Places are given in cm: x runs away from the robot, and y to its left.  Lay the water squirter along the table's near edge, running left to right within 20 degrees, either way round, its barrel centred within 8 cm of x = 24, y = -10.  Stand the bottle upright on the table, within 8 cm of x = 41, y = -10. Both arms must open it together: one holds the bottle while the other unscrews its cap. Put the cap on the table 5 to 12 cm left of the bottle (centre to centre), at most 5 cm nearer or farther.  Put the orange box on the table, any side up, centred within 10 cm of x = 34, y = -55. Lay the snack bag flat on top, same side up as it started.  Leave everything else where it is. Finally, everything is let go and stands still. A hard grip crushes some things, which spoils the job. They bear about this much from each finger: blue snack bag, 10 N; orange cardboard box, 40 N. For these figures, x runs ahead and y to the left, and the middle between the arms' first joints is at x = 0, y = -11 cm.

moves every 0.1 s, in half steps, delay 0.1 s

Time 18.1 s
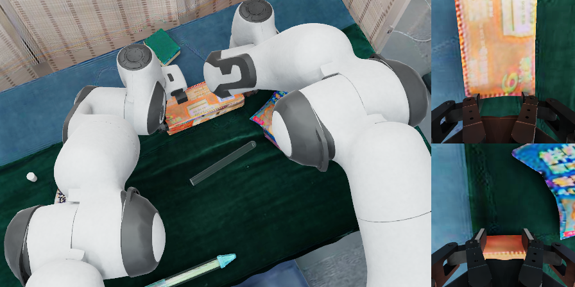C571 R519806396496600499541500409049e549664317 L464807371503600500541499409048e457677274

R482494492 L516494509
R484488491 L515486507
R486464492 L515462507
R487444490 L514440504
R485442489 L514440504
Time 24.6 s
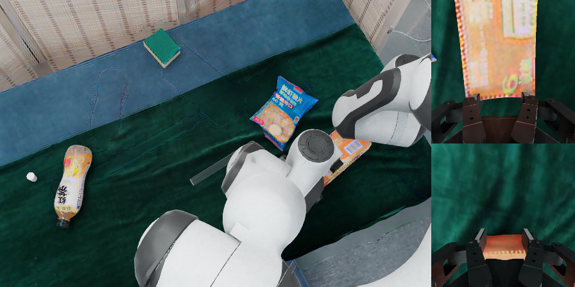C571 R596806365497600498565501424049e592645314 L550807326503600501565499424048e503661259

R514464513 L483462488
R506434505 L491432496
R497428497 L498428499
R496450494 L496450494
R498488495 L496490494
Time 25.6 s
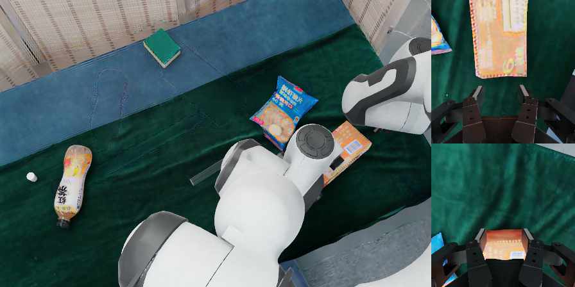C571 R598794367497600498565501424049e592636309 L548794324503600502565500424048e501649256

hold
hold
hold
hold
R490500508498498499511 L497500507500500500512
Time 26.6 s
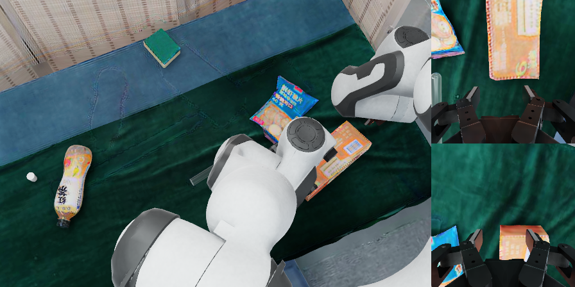C571 R589793372496600496569500427060e589637310 L545793330504600504566500424060e498650258

R451502544497492503500 L479500546502498495500
R449502540497492503500 L478500547502498495500
R450502543497492503500 L478500547504500495500
R450502541497492503500 L482502545504500495500
R450502543495492502500 L484502545
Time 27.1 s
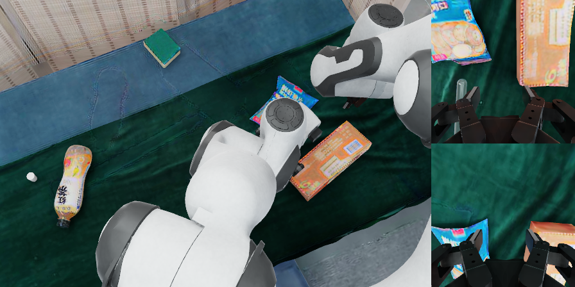C571 R576793383493600494574501432060e584642314 L539793342508599507567500425060e493653262

R449500545495492502500 L481500546502498496500
R470502528 L489500530
R475502522499496502500 L490500522502498496500
R476504520499494502500 L492502523
R465502528499494502500 L489500530
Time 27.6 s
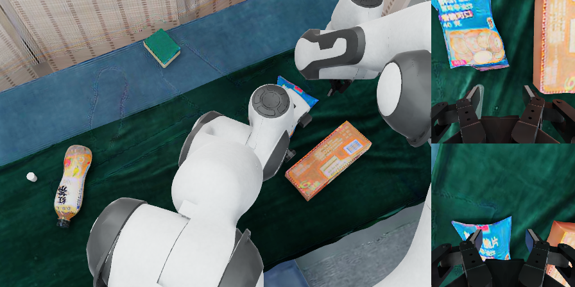C571 R567792390492599491577500436060e581646316 L535792350511599510568500426060e490657265

R476502518 L491502520501500498500
R486502511 L497502512
R489502510497498501500 L497502512
R483502514 L493502516501500498500
R483502514497496501500 L493502516
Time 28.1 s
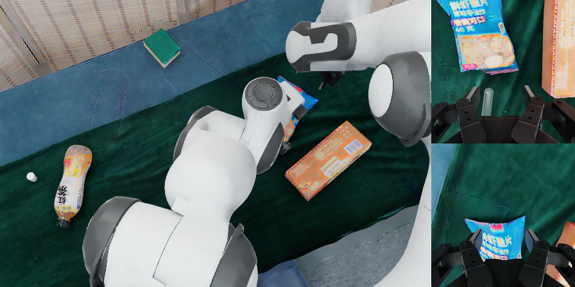C571 R561792395492599490579500439060e579649317 L533792355512599511568500427060e488659266

R489502510 L495502511
R489502510 L498502510501498498500
R488502512 L497500512
R487504509497498501500 L495502511
R492504503 L498502505
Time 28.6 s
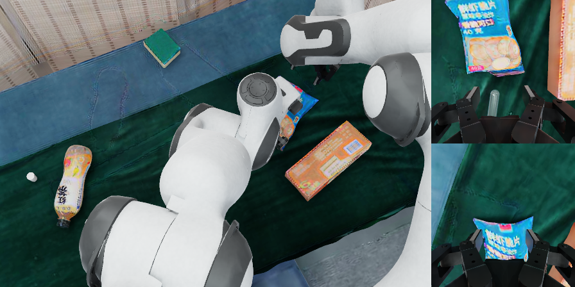C571 R559792397491599489580500439060e578651318 L531792357513598512569500427060e487660267

hold
hold
hold
hold
R500514509 L497514503
R503526517 L497526503
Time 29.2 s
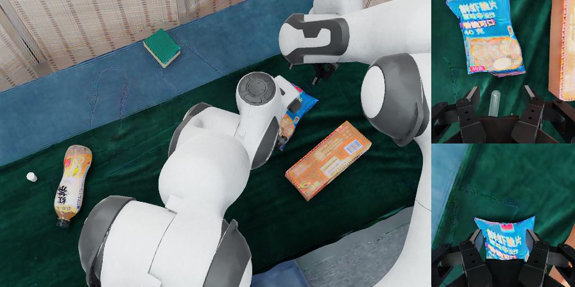C571 R558793398491599488580500440060e577654319 L531793358513599511569499427060e487662267

R505542522500498500500 L494542504
R507550523 L494548504
R504554515 L497552503
R501556507 L498556504
R496546498 L503546503
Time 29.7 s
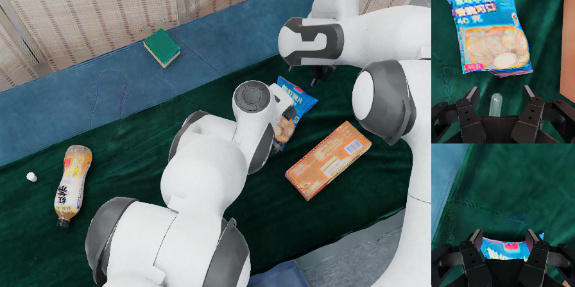C571 R559804401491599488580500440060e577663322 L530804358513599511569499427060e487669269

R496534498 L502536505
R488516483 L503520503
R481506469 L501514503
R479502469 L500510500
R487500476 L499508502
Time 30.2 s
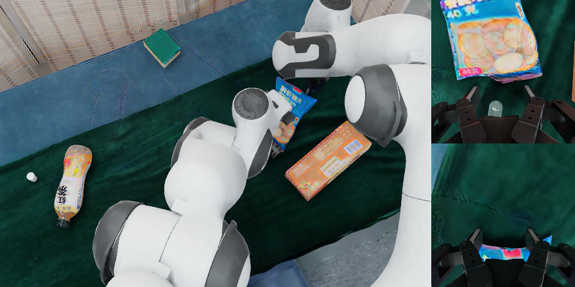C571 R556810397491599488581500441060e576667322 L530811358513598511569499427060e487676269

R495502487 L499508502
R495504487 L499508502
R493502486 L499508502
R491502485 L502506501
R496498489 L501502503
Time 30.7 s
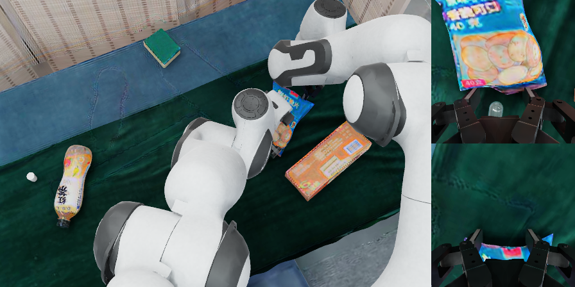C571 R554811394491599489580501441060e575664322 L530812358513599511569499427060e487677269

R497496492 L503500503
R497488492 L503492503
R498482495 L504484506
R498464495 L504460506
R497450492 L503442503
